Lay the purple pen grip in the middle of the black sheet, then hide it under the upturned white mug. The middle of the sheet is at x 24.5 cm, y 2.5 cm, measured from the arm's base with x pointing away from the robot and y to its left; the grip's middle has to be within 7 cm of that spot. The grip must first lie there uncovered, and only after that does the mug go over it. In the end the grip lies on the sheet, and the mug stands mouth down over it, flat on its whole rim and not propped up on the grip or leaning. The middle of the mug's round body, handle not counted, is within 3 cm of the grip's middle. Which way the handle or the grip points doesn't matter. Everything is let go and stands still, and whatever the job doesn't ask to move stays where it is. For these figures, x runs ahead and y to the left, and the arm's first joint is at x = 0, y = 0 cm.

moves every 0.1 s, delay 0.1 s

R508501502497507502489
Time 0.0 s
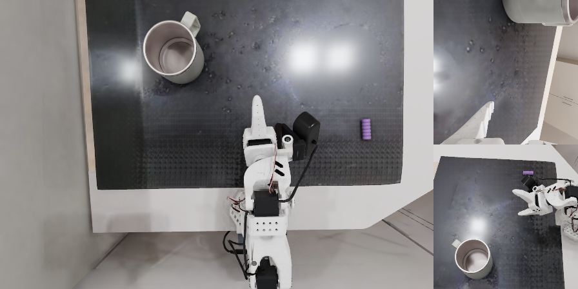C596 R506621256496567574510574434115

R515502505494513504490
R519502505493516505482
R520502504493516505488
R520502503493516505482
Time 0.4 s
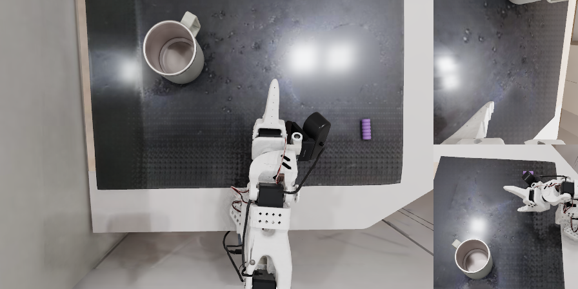C596 R512622257504574567494567426100

R519502502493516505487
R519502501494516505481
R520502500494516505487
R520502498494517506482
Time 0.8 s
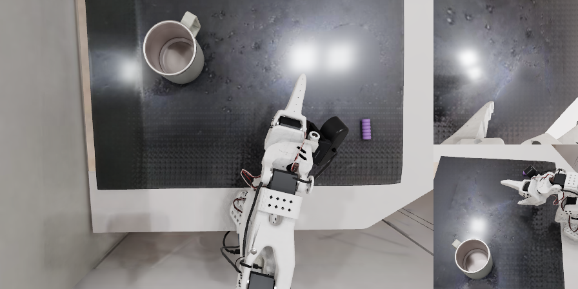C596 R519624257512582556472557423078

R519502497494517506488
R519502496494516506482
R518502496494516506488
R518503495494516506482
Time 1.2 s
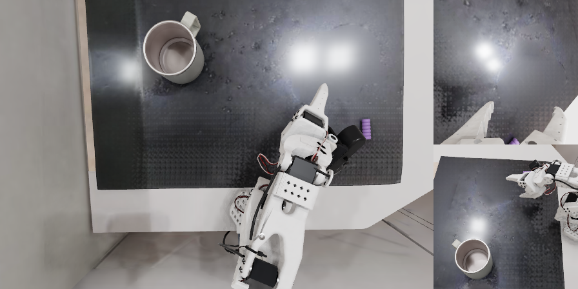C596 R527625256517588544449546428058

R519503494494516506487
R519502494494517506484
R519502495494517507490
R520503495494516507491
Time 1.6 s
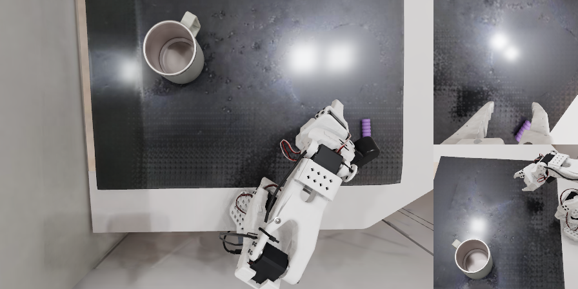C596 R534626254517593531429534438038

R520503494495516506495
R521503494495517506500
R521503494495517507500
R521503494495516507500
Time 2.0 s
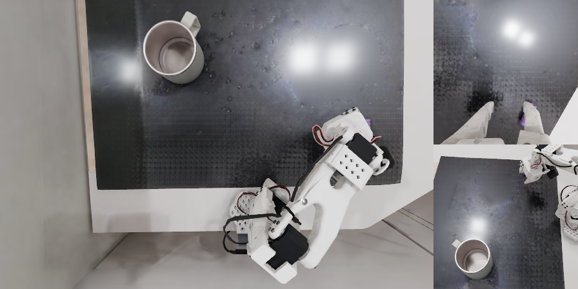C596 R543627251514597519413521455031

R521503494494516507500
R520503495495515507500
R517502495496512506500
R514502496497510504500
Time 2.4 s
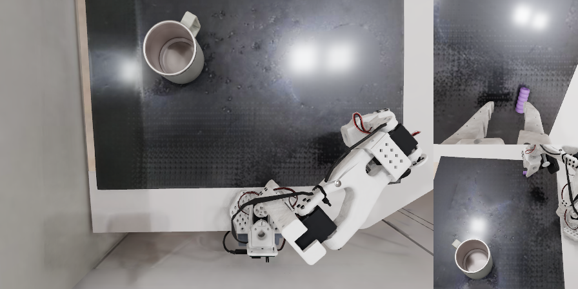C596 R550628249506599508404508474031

R508501498499506502500
R507500498499504502500
R508500498498505502500
R508501498499506502500
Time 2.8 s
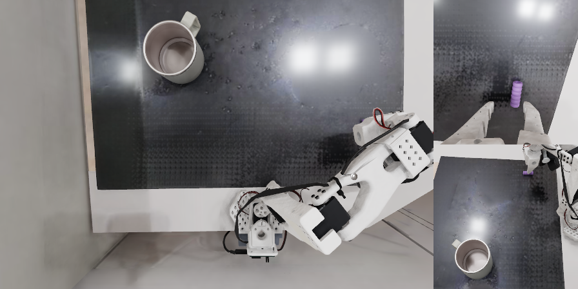C596 R554628248502600505402503482031

R507502497499505502500
R508501498499505502500
R507501498498505502500
R505500499499503501500
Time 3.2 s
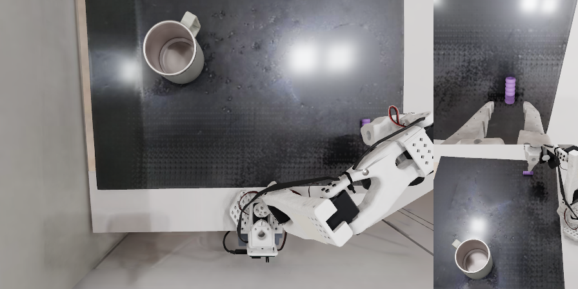C596 R557629247499600502401499489031

R503500499
hold
hold
hold
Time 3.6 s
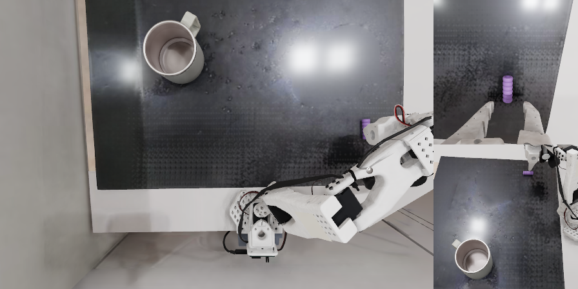C596 R558629247498600501400498491031

hold
R501511500
R501523500
R499525499500501501500
R499520498
R499513499
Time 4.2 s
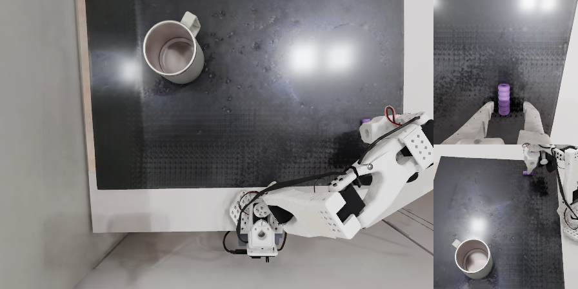C596 R559636247499600503400500492031

R498509499
R499505500500500500475
R499503499500500501475
R499502499500500501484
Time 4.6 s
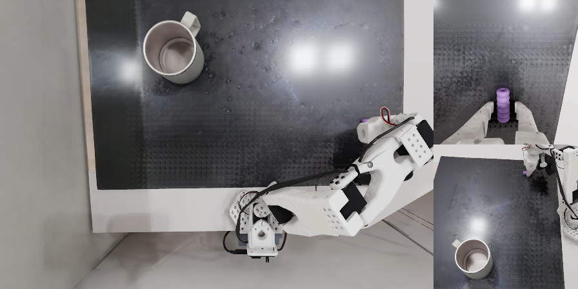C596 R559639247499600503400499492015

R499502499
hold
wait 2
R499492500
R500483500
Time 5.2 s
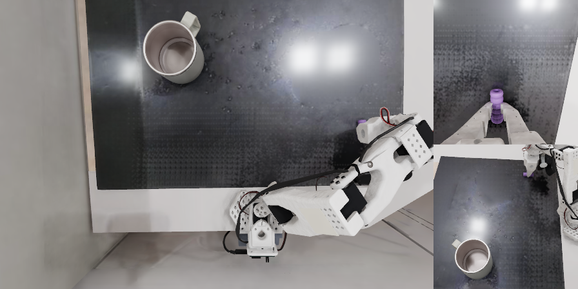C596 R558639247498600502400498493007

R501473500
R503466501502500497500
R503477502502500497500
R502491502
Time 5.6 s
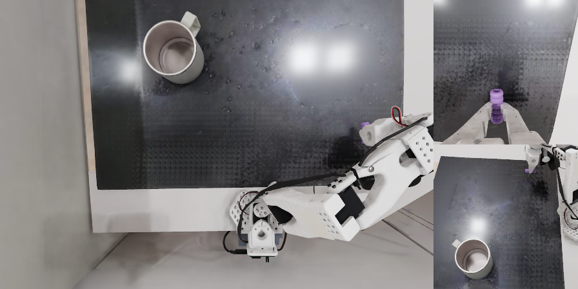C596 R557631246495600500400495493007

R501497501
R501497501
R501497501
R501497501
